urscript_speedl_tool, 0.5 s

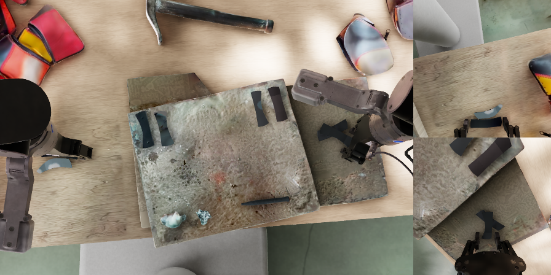R 292 828 154, -3 100 2, 44 0 90, 31. L -195 846 136, 0 100 0, -100 0 10, 70. Camera 857, 6 98 19, 100 -6 0

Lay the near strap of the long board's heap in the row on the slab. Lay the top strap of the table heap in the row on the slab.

speedl(in_tool([0.001, -0.001, 0.000, 0.00, 0.01, 0.00]), a=5) # right
rq_move(233) # right
speedl(in_tool([0.001, 0.000, -0.002, 0.00, 0.01, 0.00]), a=5) # left
rq_move(51) # left
